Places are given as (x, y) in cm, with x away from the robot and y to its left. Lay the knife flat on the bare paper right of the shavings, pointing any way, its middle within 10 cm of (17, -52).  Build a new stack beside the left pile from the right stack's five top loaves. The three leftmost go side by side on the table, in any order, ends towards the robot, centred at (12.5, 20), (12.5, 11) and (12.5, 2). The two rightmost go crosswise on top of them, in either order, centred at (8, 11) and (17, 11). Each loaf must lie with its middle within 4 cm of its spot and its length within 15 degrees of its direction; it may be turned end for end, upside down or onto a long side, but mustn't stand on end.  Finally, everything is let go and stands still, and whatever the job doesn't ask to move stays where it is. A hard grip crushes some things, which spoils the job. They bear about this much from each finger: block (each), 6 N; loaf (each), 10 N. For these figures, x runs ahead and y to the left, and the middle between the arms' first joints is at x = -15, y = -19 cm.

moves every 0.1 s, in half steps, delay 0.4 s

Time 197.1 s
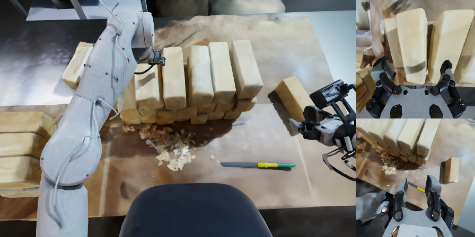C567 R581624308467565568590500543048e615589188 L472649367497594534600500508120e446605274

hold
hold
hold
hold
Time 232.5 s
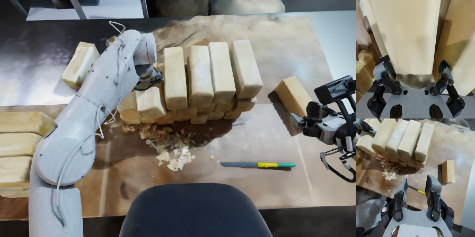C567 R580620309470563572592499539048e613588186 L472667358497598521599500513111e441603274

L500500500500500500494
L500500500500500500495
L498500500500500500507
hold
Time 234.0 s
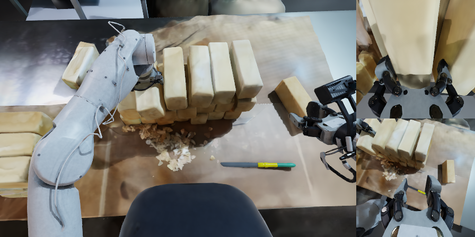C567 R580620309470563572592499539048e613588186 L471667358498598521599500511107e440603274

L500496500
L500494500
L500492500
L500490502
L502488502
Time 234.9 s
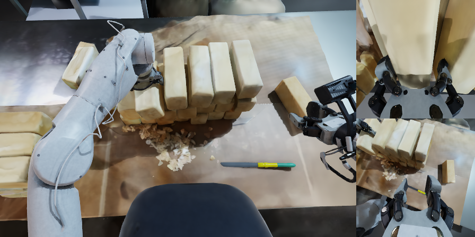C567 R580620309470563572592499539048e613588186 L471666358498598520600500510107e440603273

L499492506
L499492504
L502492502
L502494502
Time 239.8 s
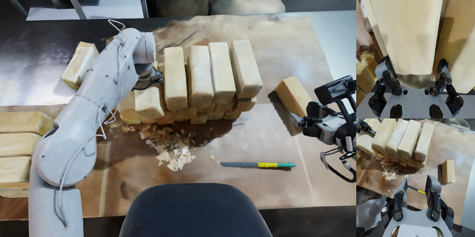C567 R580620309470563572592499539048e613588186 L471666357498598520600501509105e441602273

hold
hold
hold
L499486496
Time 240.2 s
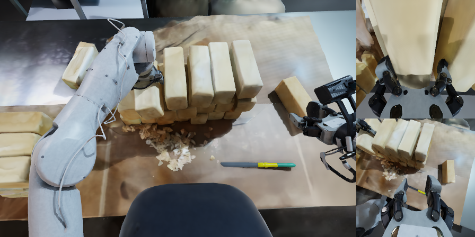C567 R580620309470563572592499539048e613588186 L471665358498598520600501509105e441602273

L499474492
L492472478
L486478467
L472486452
L464494441
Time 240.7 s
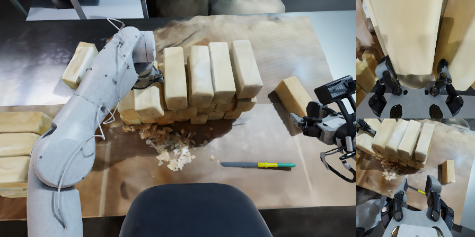C567 R580620309470563572592499539048e613588186 L471662357497598521600501510105e439599272

L453498424498504498500
L447498413
L443496408e411462431
L443496408500504500500e420468427
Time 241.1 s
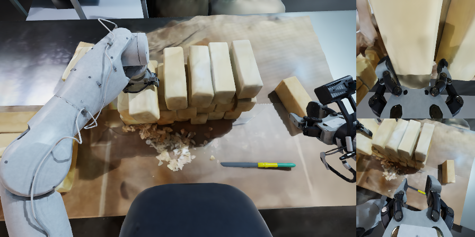C567 R580620309470563572592499539048e613588186 L465660349497598521599501510105e429592266

L439498410
L439498410500504500500
L441504410
L441510412
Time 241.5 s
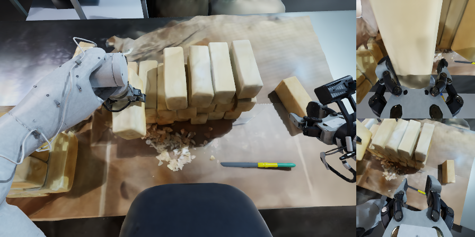C567 R580620309470563572592499539048e613588186 L453659331498598521600500508105e410586254

L440526416
L442536418498502498500
L444550425
L446560429
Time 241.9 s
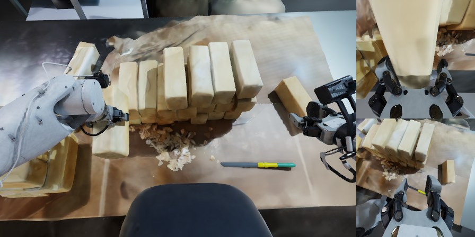C567 R580620309470563572592499539048e613588186 L440660313498598521600500507105e395586238

L449570434
L451572436
L453574437
L456574437
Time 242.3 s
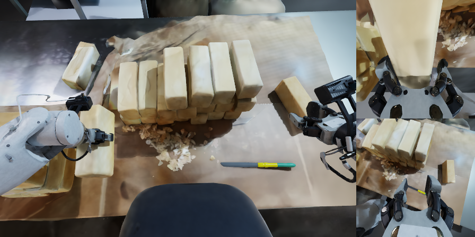C567 R580620309470563572592499539048e613588186 L427669299498598522600500506105e382595224

L465572445
L478570453499502494500e497684436
L482568462501500494500e511608439
L477572461
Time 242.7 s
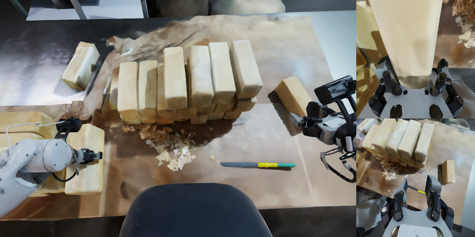C567 R580620309470563572592499539048e613588186 L414684287496598521600502507105e373615210

L487562471
L493552481
L496546487e499480486
L498544487e493466493
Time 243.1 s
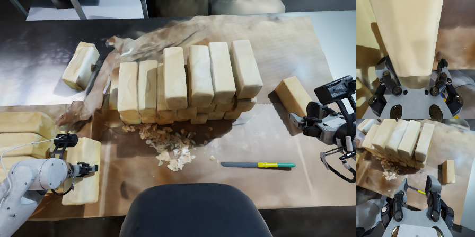C567 R580620309470563572592499539048e613588186 L409698280498598522600500506105e372641199

L494536489
L498532489
L501528494
L501526494e497482506
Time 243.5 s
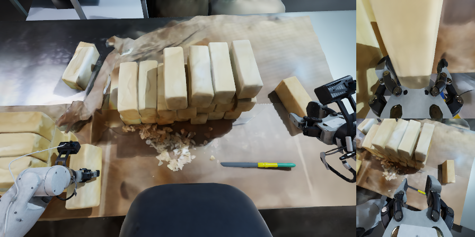C567 R580620309470563572592499539048e613588186 L408707278499598522600500506105e373643194

L501514496e497482506
L499504494
L503502496
hold
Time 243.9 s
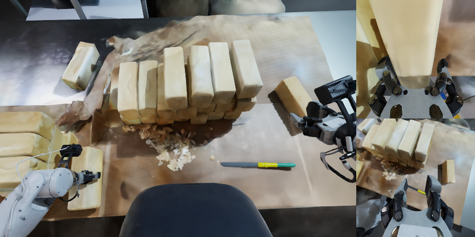C567 R580620309470563572592499539048e613588186 L407713277499598522600499506105e372641194

hold
hold
hold
L502500498498500500508
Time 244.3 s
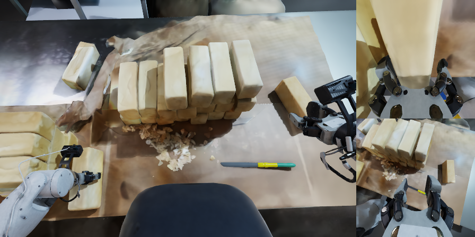C567 R580620309470563572592499539048e613588186 L407713277499598521600500506105e372639195

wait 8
L500500500500500500514
L500498500500500500510
L500498500500500500505
L500498498
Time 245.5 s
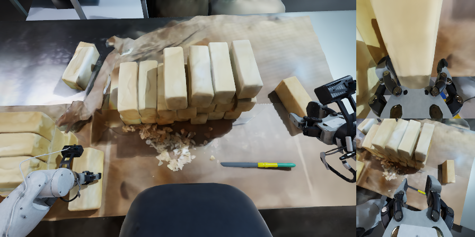C567 R580620309470563572592499539048e613588186 L407713277499598520600500506105e372639195

L502478498
L502460500
L508430510
L514410513e495472515
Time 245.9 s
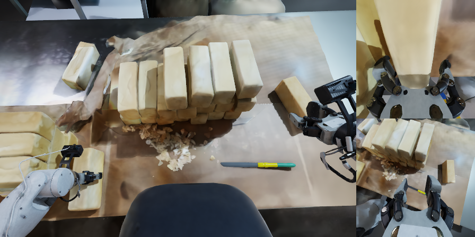C567 R580620309470563572592499539048e613588186 L407712277499598520600500506116e372639195

L532396536e489438551
L548396551
L561404570506502503500
L571416580508502501500
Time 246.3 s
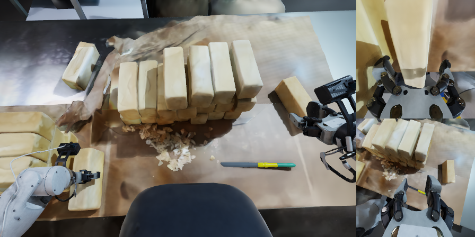C567 R580620309470563572592499539048e613588186 L409700277500598520600499506116e372635199

L576428585508504501500
L578434587509504504500
L580438586508502503500
L582438584506502501500
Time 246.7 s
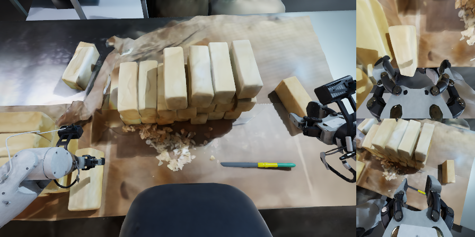C567 R580620309470563572592499539048e613588186 L422681290501598521600498506116e373618215

L584436586506502499500
L584438586508502499500
L584438586508502499500
L586438585506500499500
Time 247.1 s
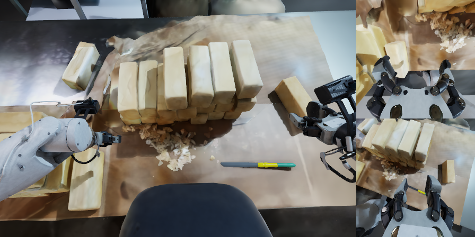C567 R580620309470563572592499539048e613588186 L439667307500596526600499504116e383601235

L586442585506500499500e600456557
L588446587506502499500e607462552
L585458595508500501500
L591474594506500499500
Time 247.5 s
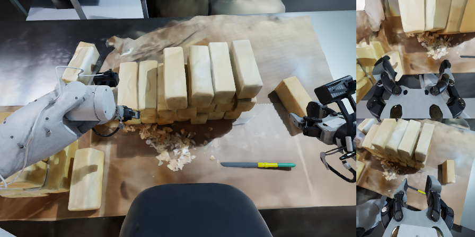C567 R580620309470563572592499539048e613588186 L456654324500595531600498504116e400592250

L595498590506502499500
L593510592506502499500
L581518582
L569520569504498499500
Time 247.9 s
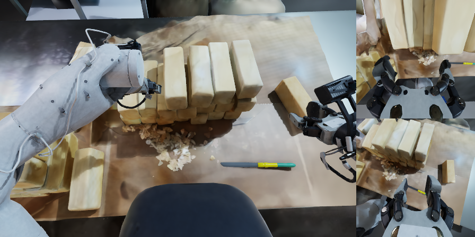C567 R580620309470563572592499539048e613588186 L475645343501593536600498502116e422589261

L552516558
L542516546502500498500
L521510528
L502506511
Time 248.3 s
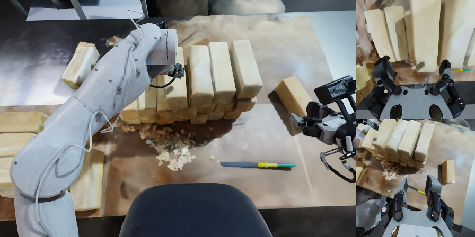C567 R580620309470563572592499539048e613588186 L493647359502592540600497501116e445596270

L493502503
L496504501
L496502501
hold
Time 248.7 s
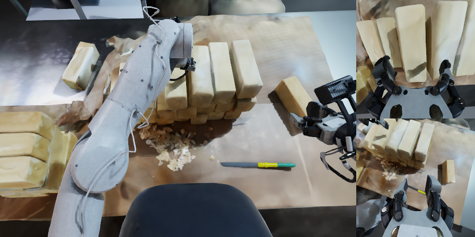C567 R580620309470563572592499539048e613588186 L499649365503591541600496501116e459604272

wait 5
L499516508500500498482
L497530516500500498482
L497540518499502496489
L499538518
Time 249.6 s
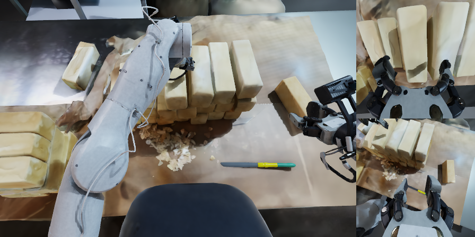C567 R580620309470563572592499539048e613588186 L498649365503591541600496501116e459605272

L500538510499500496500
L501536504
L502532502
L504528503
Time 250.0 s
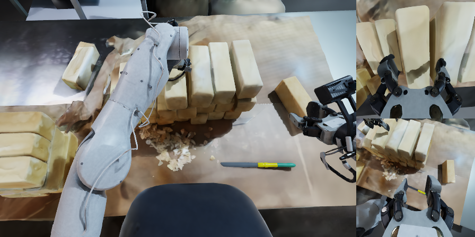C567 R580620309470563572592499539048e613588186 L497656369505591541600495500098e459608273

L504526503
L503524505
L502516502
L502506500
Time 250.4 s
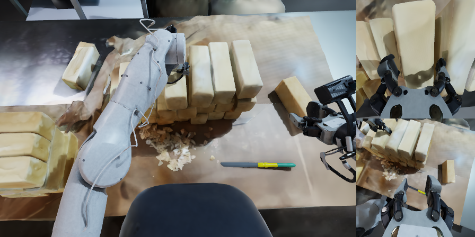C567 R580620309470563572592499539048e613588186 L497662370506591541600494500098e459611274

hold
hold
L500500500500500500495
L500500500500500500495
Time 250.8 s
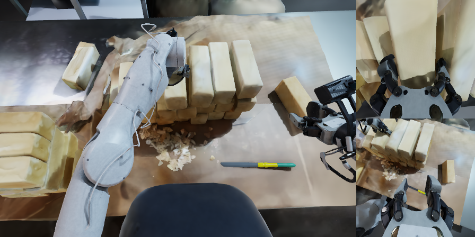C567 R580620309470563572592499539048e613588186 L497665371506591540600493500098e460613274

L500500500500500500494
L500500500500500500494
L500500500500500500494
L500500500500500500494
L500500500500500500494
